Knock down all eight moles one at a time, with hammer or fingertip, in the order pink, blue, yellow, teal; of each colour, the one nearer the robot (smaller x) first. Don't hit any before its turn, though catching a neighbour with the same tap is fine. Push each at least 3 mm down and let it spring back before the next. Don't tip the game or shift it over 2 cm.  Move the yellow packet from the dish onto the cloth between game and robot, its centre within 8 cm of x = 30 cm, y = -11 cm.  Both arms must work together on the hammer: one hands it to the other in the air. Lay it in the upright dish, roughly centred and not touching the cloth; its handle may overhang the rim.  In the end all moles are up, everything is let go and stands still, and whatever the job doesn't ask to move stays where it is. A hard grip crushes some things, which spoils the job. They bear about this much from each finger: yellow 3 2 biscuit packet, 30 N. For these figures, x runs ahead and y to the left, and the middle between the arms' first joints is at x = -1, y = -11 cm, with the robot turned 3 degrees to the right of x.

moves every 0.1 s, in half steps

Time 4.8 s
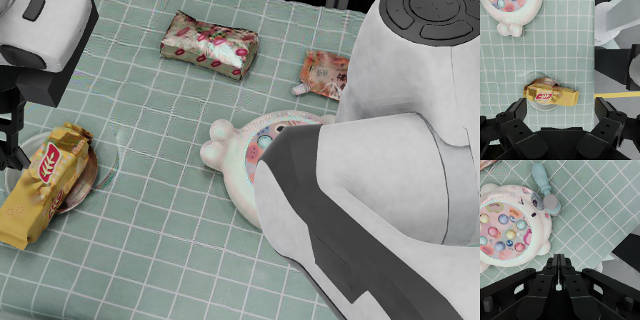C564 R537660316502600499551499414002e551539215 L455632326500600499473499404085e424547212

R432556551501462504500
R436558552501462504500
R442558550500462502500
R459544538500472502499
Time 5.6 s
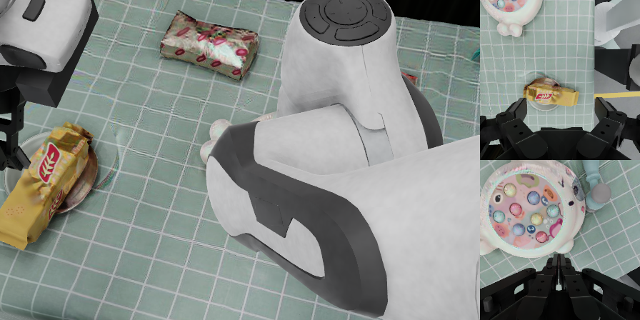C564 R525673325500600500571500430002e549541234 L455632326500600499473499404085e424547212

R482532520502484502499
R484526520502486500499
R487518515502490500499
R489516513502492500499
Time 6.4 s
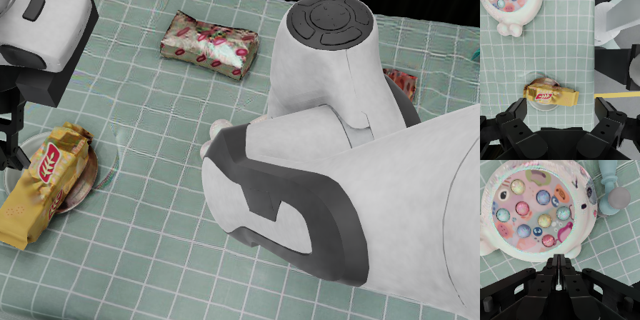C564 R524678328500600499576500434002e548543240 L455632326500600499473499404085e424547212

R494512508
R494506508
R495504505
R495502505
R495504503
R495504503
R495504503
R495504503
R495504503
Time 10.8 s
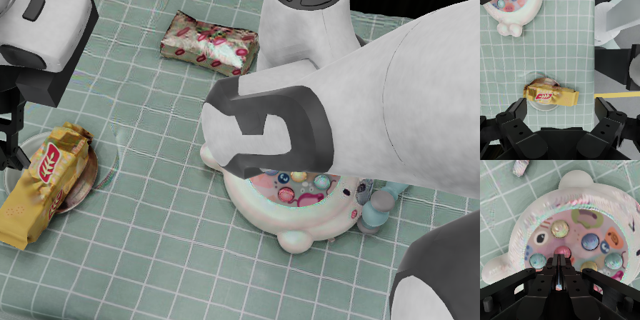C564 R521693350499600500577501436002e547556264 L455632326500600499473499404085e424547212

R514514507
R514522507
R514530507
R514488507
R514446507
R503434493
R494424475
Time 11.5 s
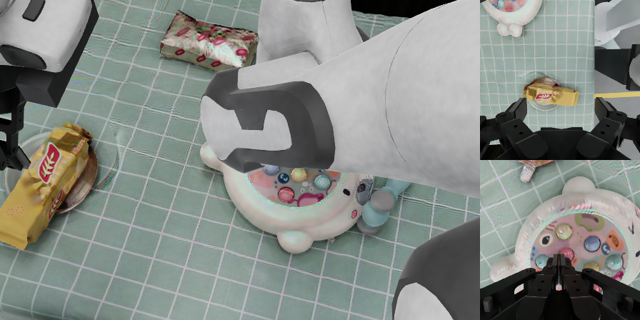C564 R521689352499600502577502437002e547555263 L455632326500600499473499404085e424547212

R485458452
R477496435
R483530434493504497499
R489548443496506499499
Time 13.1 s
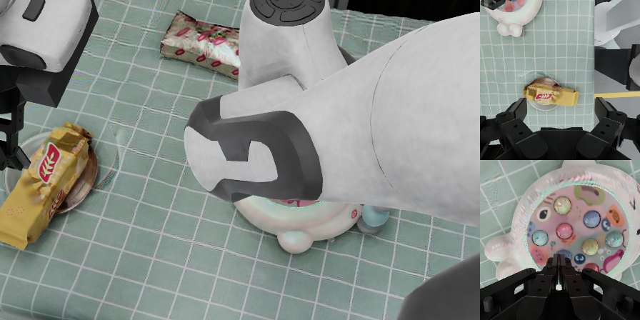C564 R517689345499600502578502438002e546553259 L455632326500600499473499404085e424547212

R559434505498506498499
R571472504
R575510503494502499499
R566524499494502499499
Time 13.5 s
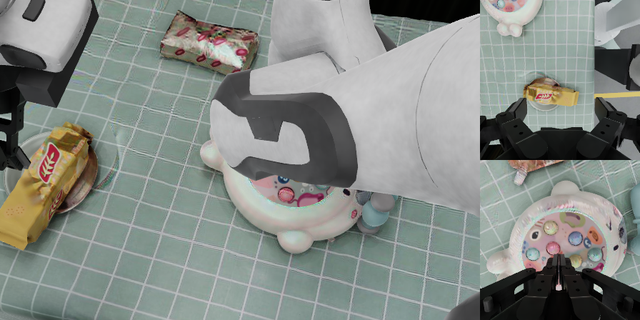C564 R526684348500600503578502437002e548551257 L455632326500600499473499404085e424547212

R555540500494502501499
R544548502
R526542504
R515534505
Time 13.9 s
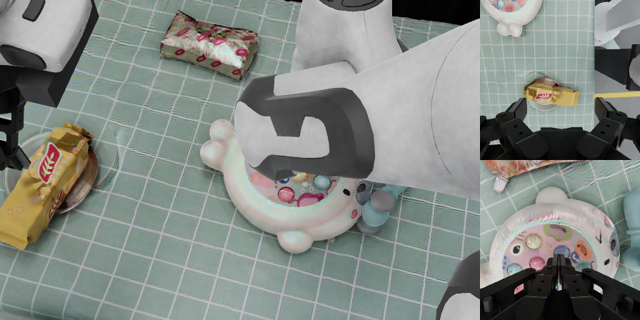C564 R531690348500600501577500437002e550553260 L455632326500600499473499404085e424547212

R509524504
R507516505
R509512504
R509514504
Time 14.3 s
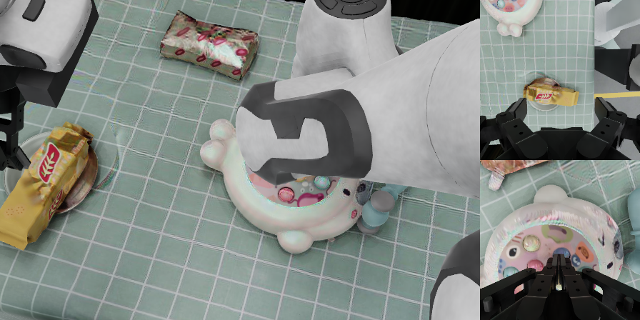C564 R531693348500600500577501437002e550554262 L455632326500600499473499404085e424547212

R509520504
R509528504
R509484504
R509440504
R498424490
R489414470
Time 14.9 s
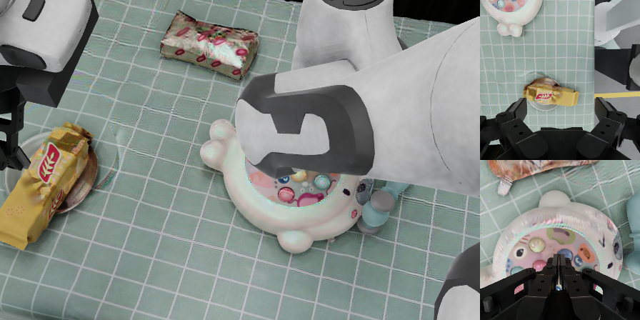C564 R531688350499600502577502437002e550553260 L455632326500600499473499404085e424547212

R481438453
R481464443494502499499
R487488442494504499499
R492500446494506499499
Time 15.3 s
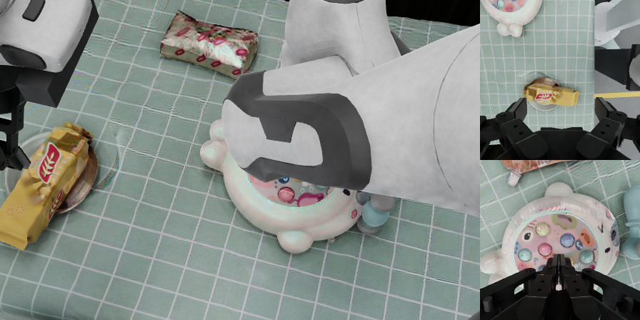C564 R527684346499600502579502438002e549550255 L455632326500600499473499404085e424547212

R496504456494506499499
R498504466496508499499
R498504474498508500499
R499506478500508500499
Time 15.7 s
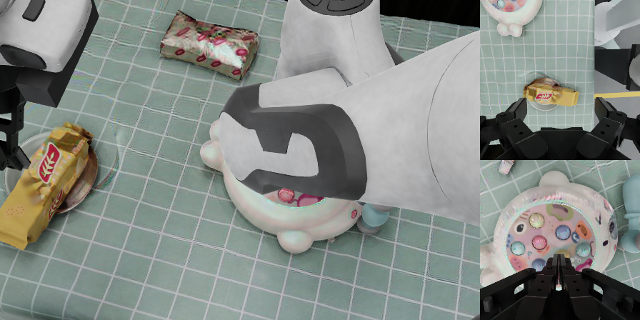C564 R527686343500600500579500439002e549550255 L455632326500600499473499404085e424547212

R499508480500508500499
R498504484500508500499
R499502486500508500499
R500500490500508500499
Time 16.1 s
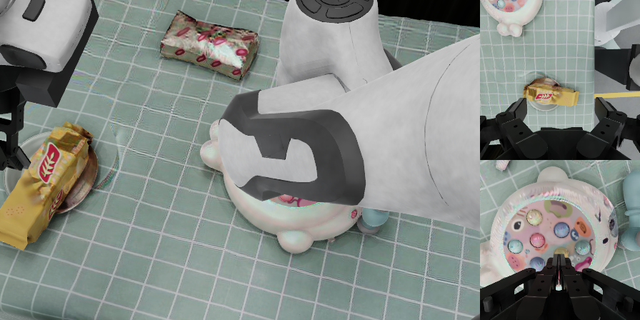C564 R526687342500600500579500438002e549550255 L455632326500600499473499404085e424547212

R502498489500508500499
R502498491500506500499
R502498491500506500499
R502498491500506500499
R502498491500506500499
R502498491500506500499
R502498491500506500499
R500498492
R501496494
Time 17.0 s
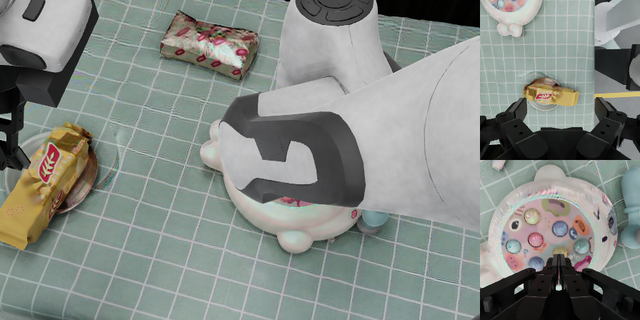C564 R526687341500600500578500437002e549550255 L455632326500600499473499404085e424547212

R501496496
R501494496
R501494496
R501494496
R501494496
R501494496
R502494498
R502494498
R500494498
R500496498
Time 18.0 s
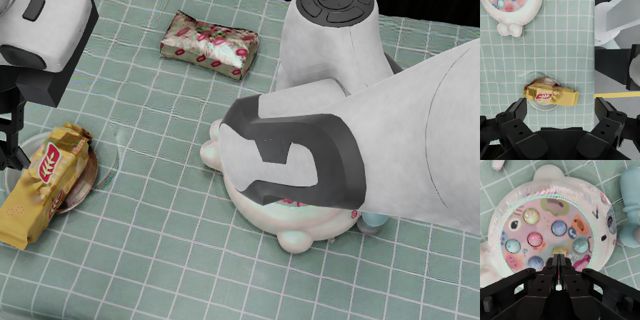C564 R527687341500600500577500436002e549549255 L455632326500600499473499404085e424547212

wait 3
R500516500
R498534502
R498538502
R499538504
R499536506
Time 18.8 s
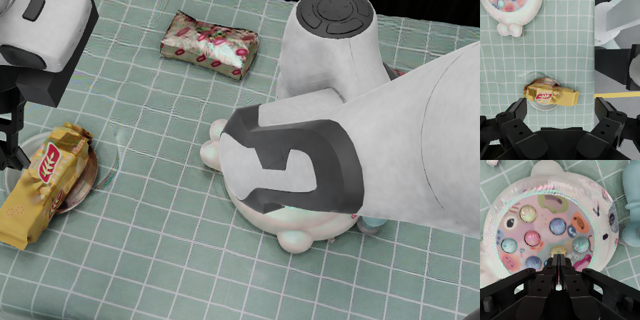C564 R526690340499600500577501436002e549550256 L455632326500600499473499404085e424547212

R502532508
R502530510
R502528510
R502532510
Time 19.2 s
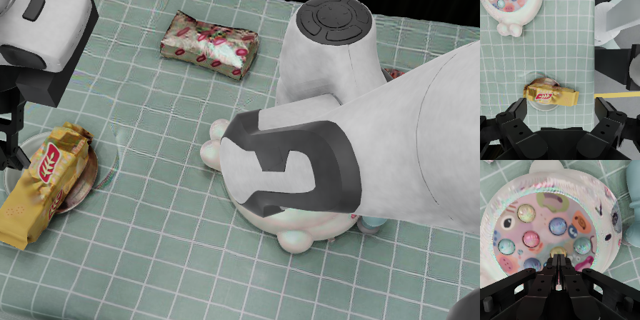C564 R526692340499600500577501436002e549551257 L455632326500600499473499404085e424547212

R502538510
R502504510
R504470509
R504444509
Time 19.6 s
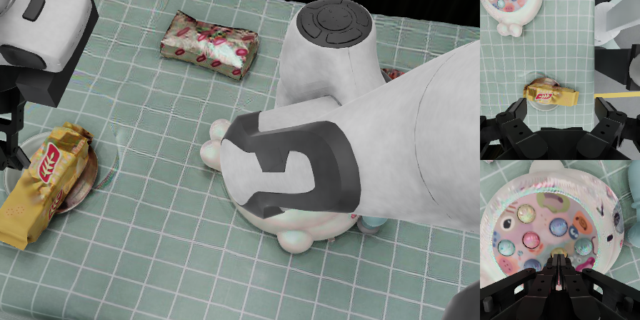C564 R526692340498600501576502436002e549551257 L455632326500600499473499404085e424547212

R506434536
R507434556
R504452554
R506492564494498499499
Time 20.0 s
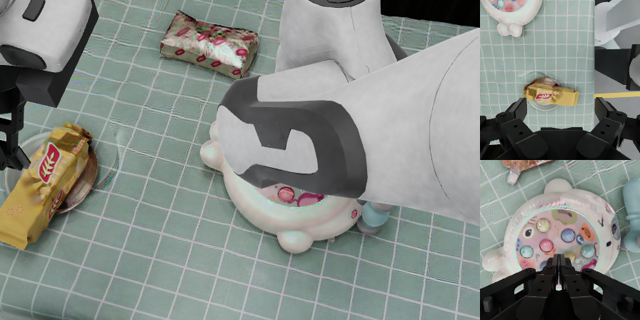C564 R526682346499600503576503435002e549550255 L455632326500600499473499404085e424547212

R508526572494498499499
R511544567492498500499
R512564563491498498499
R512572555491496498499
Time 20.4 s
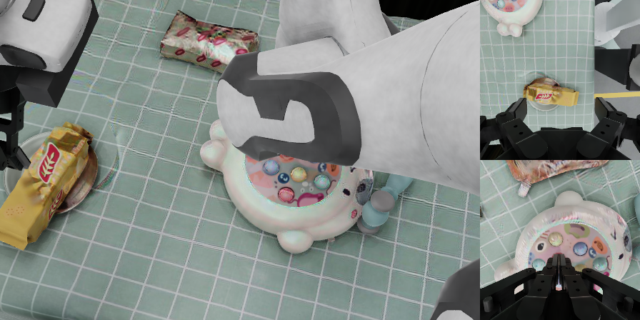C564 R526685354498600503575503434002e549553260 L455632326500600499473499404085e424547212

R514564542493494497499
R513550532495494497499
R512538526495494497499
R511530522497494497499
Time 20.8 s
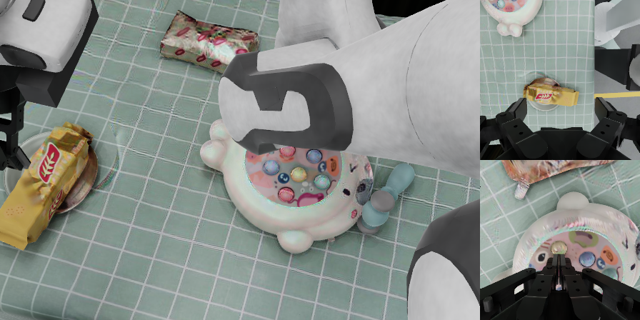C564 R526691356498600501575502434002e549557265 L455632326500600499473499404085e424547212

R513528520499494496499
R513528520499494496499
R512534518499494496499
R512540518499494496499
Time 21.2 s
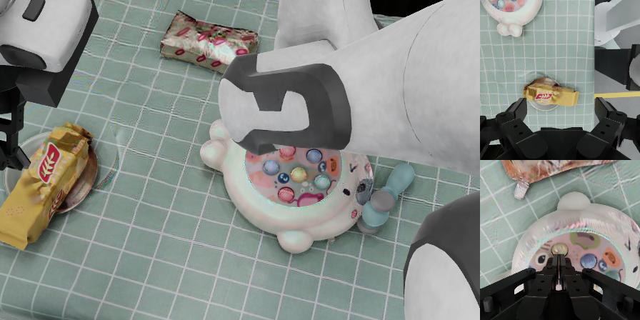C564 R526692356498600501575502434002e549558266 L455632326500600499473499404085e424547212

R512506518499494496499
R512472518499494496499
R512444518499494496499
R524438486497494497499
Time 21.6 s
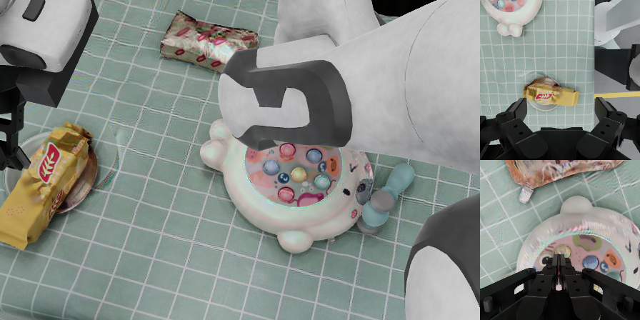C564 R526689358498600502575503434002e549557265 L455632326500600499473499404085e424547212

R532440454497494497499
R536454434495494497499
R540488413493494497499
R540514405494494499499
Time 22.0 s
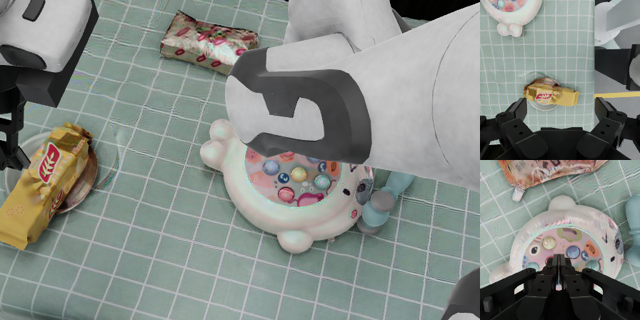C564 R529683351500600502575501434002e550552258 L455632326500600499473499404085e424547212

R536532406494494501499
R532544423498494500499
R525550439
R516540463
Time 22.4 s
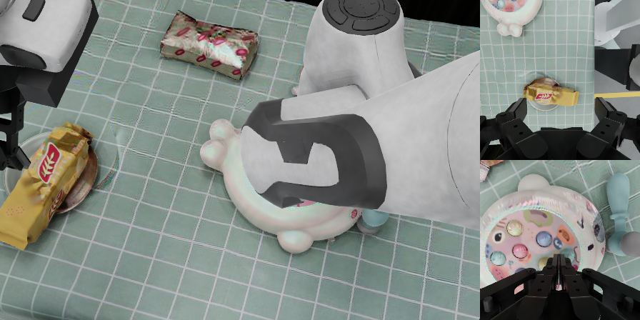C564 R533690339500600500575500434002e550549255 L455632326500600499473499404085e424547212

R512530483500494500499
R512520497500494500499
R512518506500494500499
R512522506500494500499 L498504500500496500500
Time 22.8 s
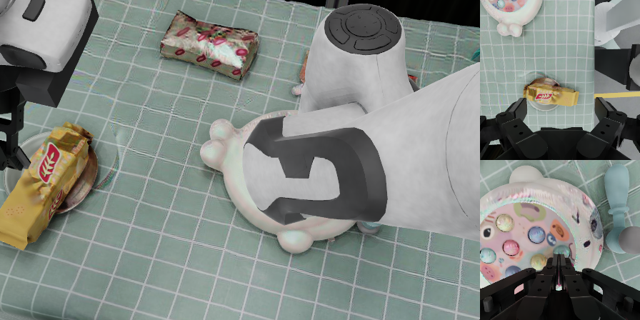C564 R533691337500600501575501434002e550550255 L455632326500600499473499404085e424547212

R512526506500494500499 L497506503500492500500
R512534506500494500499 L493518506500478500500
R512540506498494498499 L489528507500466500500
R512506506498494498499 L486538511500460500500
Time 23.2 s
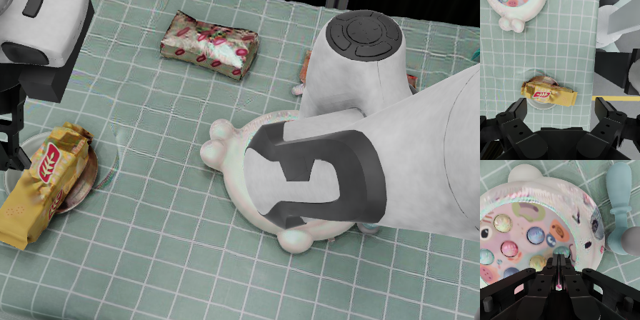C564 R533693337499600501575502434002e551550255 L454633326500600498482498402085e425547213

R510470506498494498499 L487546513500460500500
R512442506498494498499 L489548513500460500500
R489434523498494498499 L489554515502458500500
R468434538496494499499 L487560515502456500500
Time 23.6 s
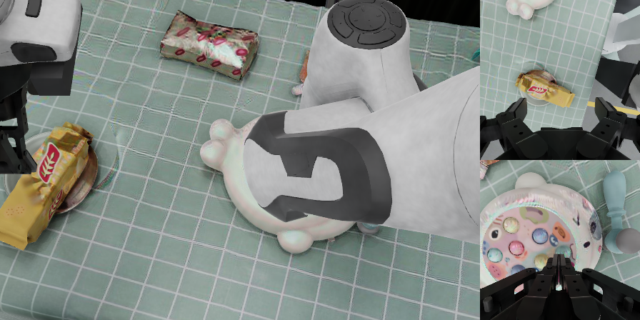C564 R533687339500600503575502434002e550548253 L452639328500600498501498400085e428546215

R458450540496494499499 L487554515502460500500
R444478550494496499499 L487556513500462500500
R437504555492498500499 L487556515500460500500
R435520558492498500499 L487554515502462500500
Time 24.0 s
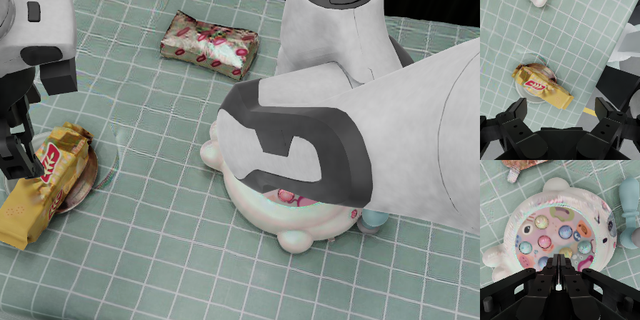C564 R525681345499600504577503436002e549548253 L449646330500600499519499402085e431544219

R436540562492498500499 L486562518502456500500
R439554565491500498499 L482568519502450500500
R457564555493500497499 L478576521500446500500
R473568543493498495499 L476580522500444500500
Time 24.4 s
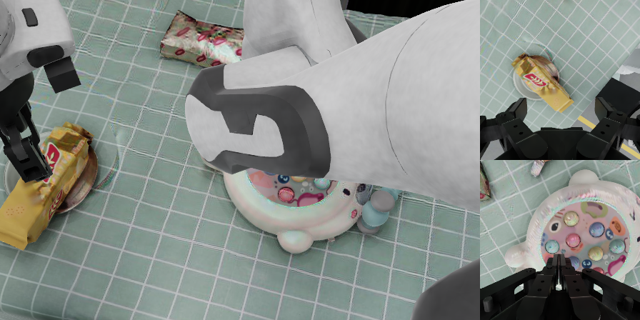C564 R515686351498600503576504436002e546553260 L446654332500600499542500409085e433542225

R491558531493498495499 L476582522500444498500
R499546525495498495499 L478582521500444498500
R505534523 L478582521500444498500
R507528521 L479582523500442500500
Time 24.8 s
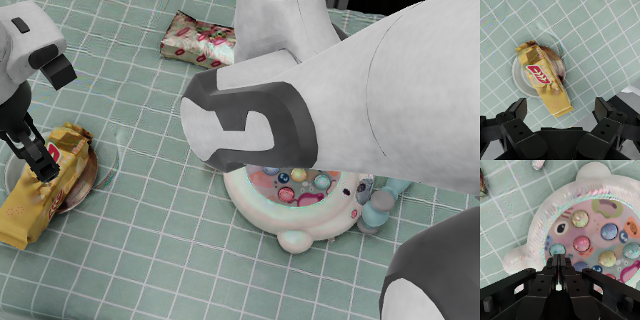C564 R514691352498600501577502436002e546557265 L442665335500600500565499424085e436540235

R506528519 L479582523500442500500
R506528519 L479582523500442500500
R506534519 L480578521500446500500
R506540519 L480574521500450500500
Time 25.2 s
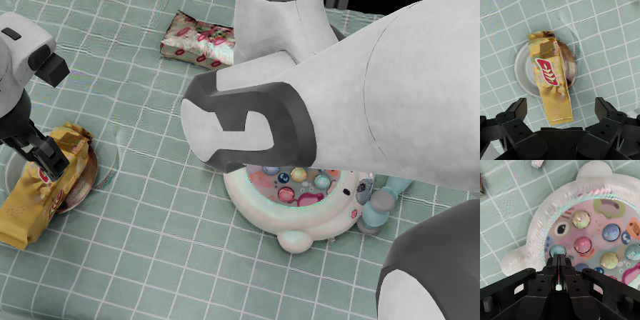C564 R514692352498600500577502436002e546557266 L438675338500600500583500444085e437539247

R506510519 L486560518500462500500
R506484519 L491544516500474500500
R506466519 L495530515500484500500
R507454515 L495520515502490500500
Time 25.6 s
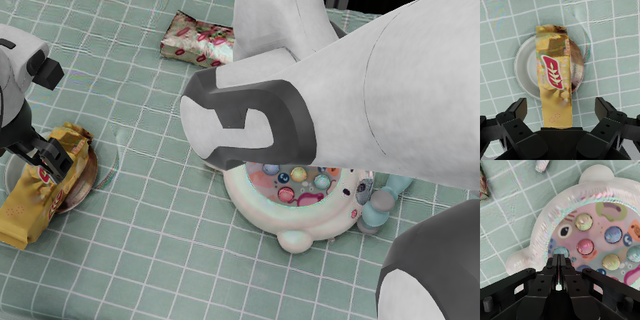C564 R514690354498600502577503436002e546557265 L436681339501600499589499455085e436539255

R510452508 L497516515502492502500
R512458499 L497514513502494502500
R513466495495500497499 L498512511
R514474491493500497499 L498512511
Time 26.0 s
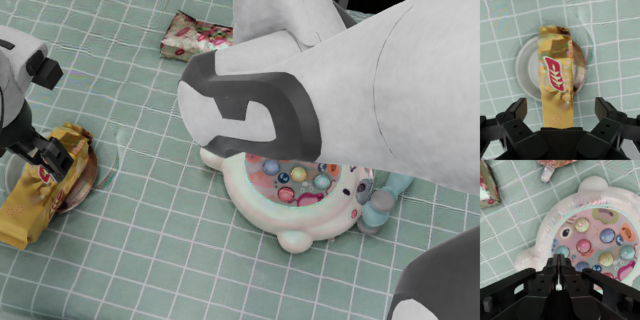C564 R514684355499600503577503436002e546555262 L436682339501600500590499457085e436539256

R516480488493500497499 L498510511
R517482486493498497499 L498510511
R517484486493498497499 L498510511
R519484485494498499499 L496510511
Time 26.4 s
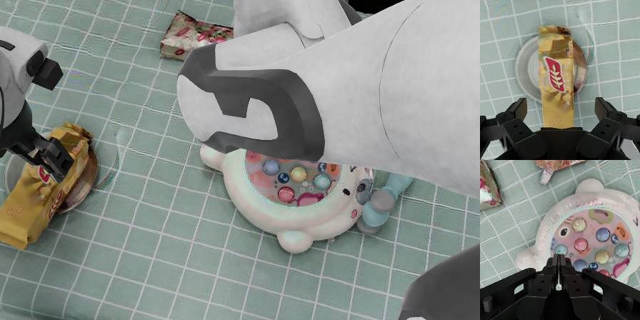C564 R515681355499600503576502435002e546554261 L436683339501600500590499457085e436539257

R517488486494498499499 L498508509
R515492486494498499499 L498508509
R511496487494496499499 L498506509
R509500488494496499499 L498506509
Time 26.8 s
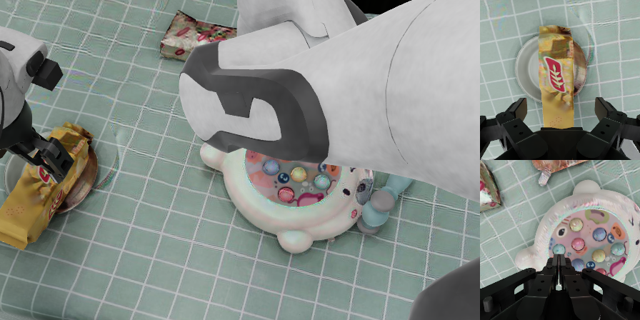C564 R516680354499600503576503435002e546553259 L436683339501600500590499457085e436539257

R510500490494496499499 L498506509
R510500491494496499499 L498506509
R510500491494496499499 L498506509
R510500491494496499499 L500506508
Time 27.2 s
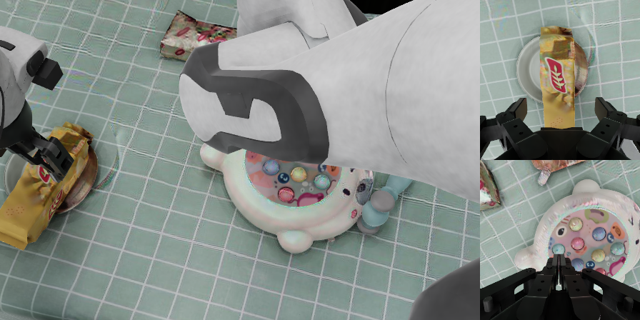C564 R516680354499600503576503435002e546553259 L436683340501600500591500458085e436539258

R510500491494496499499 L499506506
R510500491494496499499 L501504504
R509498494494496499499
R505498497
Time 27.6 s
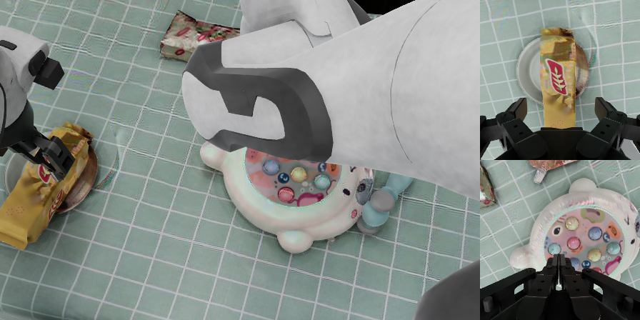C564 R517681353500600501576501436002e547553259 L436684341500600500591500458085e436539259

hold
R498498502
R497498503
R497498505
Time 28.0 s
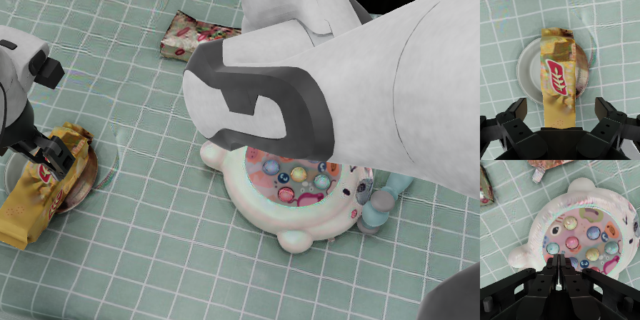C564 R517681353500600500577500436002e547553259 L436684341500600500591500458085e436539259

R499498504
R499498504
R499500504
R499500504
R499500504
R512498497500500500514 L498518500
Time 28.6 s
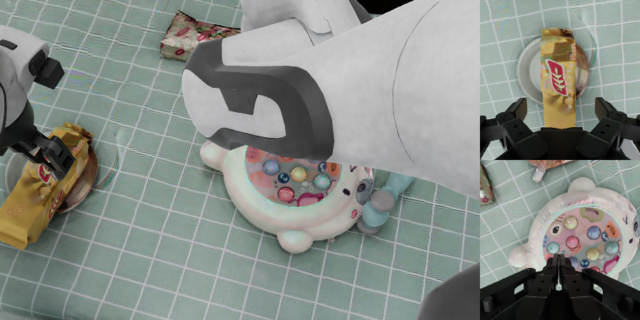C564 R517680353500600500577500436003e547552259 L436684341500600501591500458085e435539260

R522496489 L496536501
R547494473500500500516 L496558499
R568492456500498500507 L497574497498498498500
R572492447502498500505 L499576494
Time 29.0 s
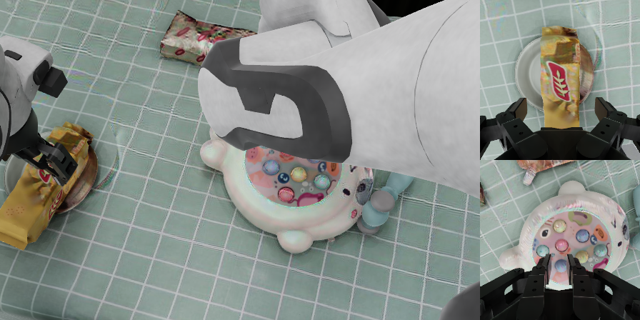C564 R523680350500600499577499436021e549551257 L435690341500600501591500458085e434541266

R577490441502498500514 L499562496
R576488439504498499514 L498548498
R578488439506498501511 L497534503
R558492456508500500500 L495520505
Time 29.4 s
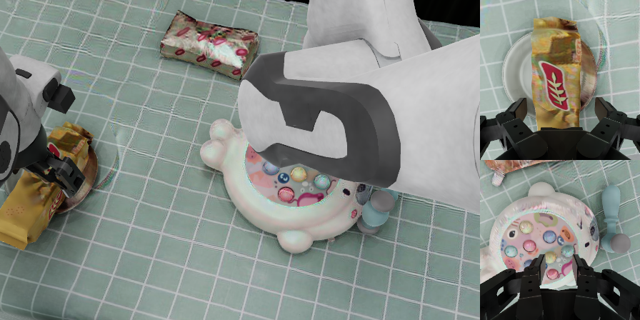C564 R534678342500600497578498437035e551547250 L436698340501600500591499458085e433543275

R560492458508500500515 L493512506500498500466
R564492457508500500515 L493506504500498500466
R573492451508498500513 L492502502500500500468
R559494464508498500500 L492502502500500502477
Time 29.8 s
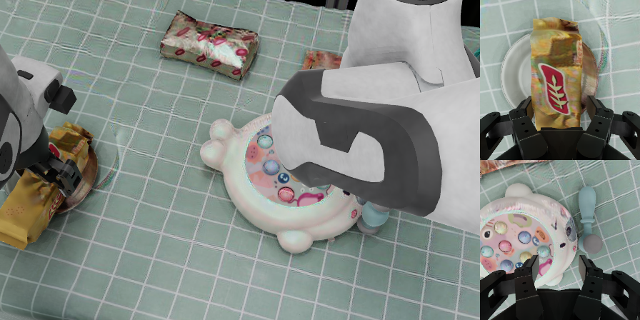C564 R543678335500600497578498437050e553544244 L436699341501600500591499458060e432544277

R561500461508498500511 L492500502500500502485
R564506459508498500512 L494502499500500500494
R559510462508498500508 L496502499
R543522474508500500500 L496502499
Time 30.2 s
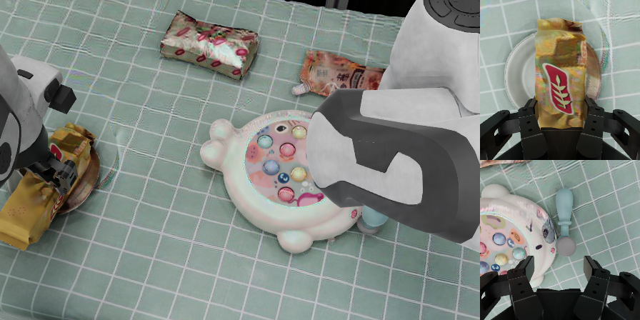C564 R552678329500600497578498438061e554543240 L436699341501600500591499458050e432544277

R524532488508500500500 L496502499
R508526498508500500500 L496488499
R501520504506498501500 L496474499
R502514510506498501500 L496456499
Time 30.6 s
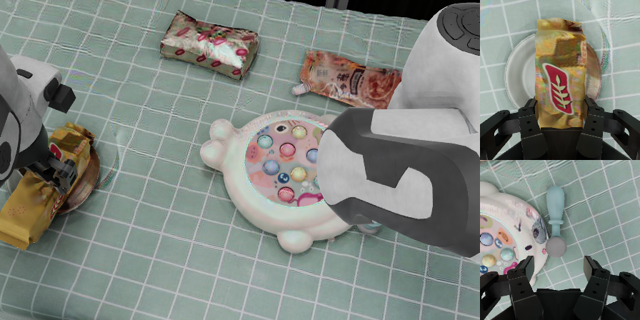C564 R554681326500600497579499438061e555542239 L435698341501600500591499459050e432543276

R501510512506500501500 L495442497
R501510514506500501500 L497434495
R501510514506500501500 L499434494
R501510514506500501500 L500440492
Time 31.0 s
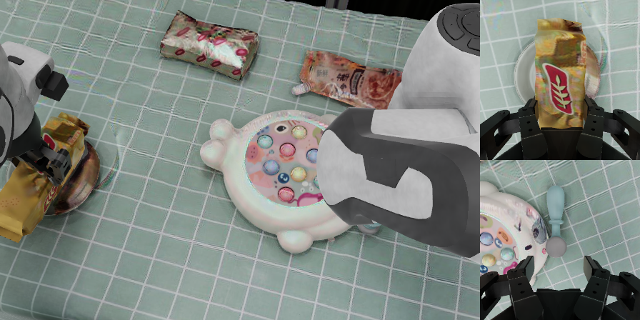C564 R554681326499600497579499438061e555542239 L435693342501600501592500460050e433542270

R501510514506500501500 L502450489
R501510514506500501500 L503458487
R502510510 L505462485
R501510506 L505464485
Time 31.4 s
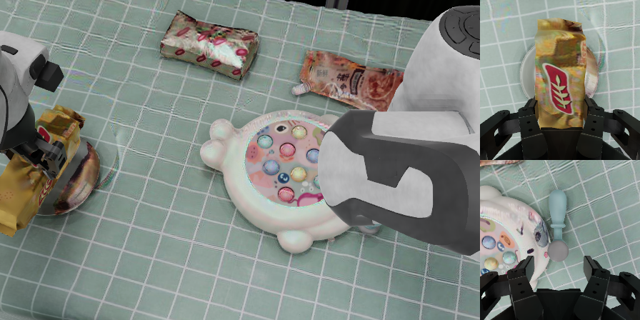C564 R555682328499600500579500438061e555543240 L434688343500600501592500460050e434540266

R498506502 L507464484
R496502501 L507466486
L507470486
L509476486
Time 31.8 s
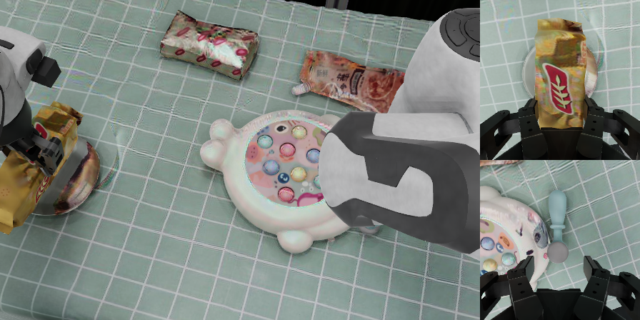C564 R555682328499600500579501438061e555543241 L434686343500600501592500460050e435540263

L509480486
L509484484
L509484484
L509484484
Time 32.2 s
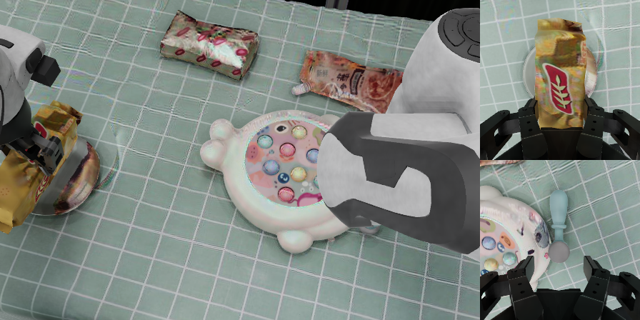C564 R554682328499600500579501438061e555543241 L434686343500600501592500460050e435540263

L509484484
L509484486
L509484486
L507486486
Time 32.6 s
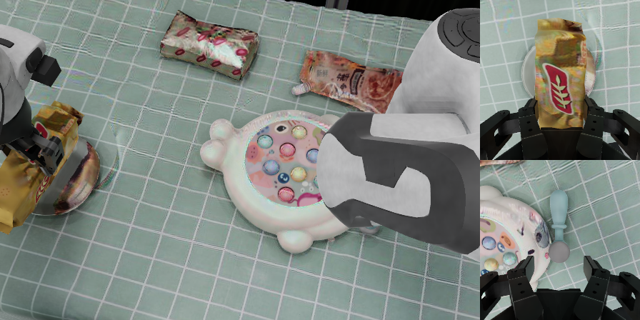C564 R554682328499600500579501438061e555543241 L434685342500600500591500459050e435540262

L505488487
L505490487
L505490487
L506490488
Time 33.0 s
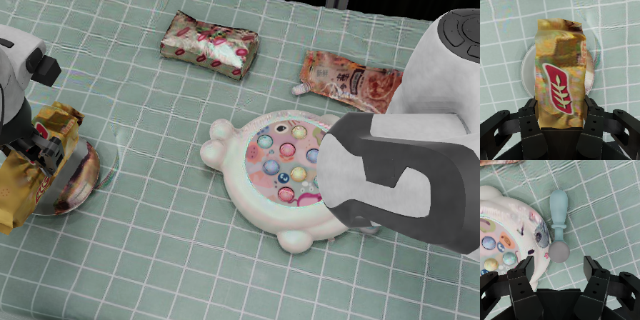C564 R554682328499600500579501438061e555543241 L435685342501600500591499459050e435540261

L504490491
L502492491
L503494493
L503494493
L503496493
L503494493
L503494493
L503494493
L503494493
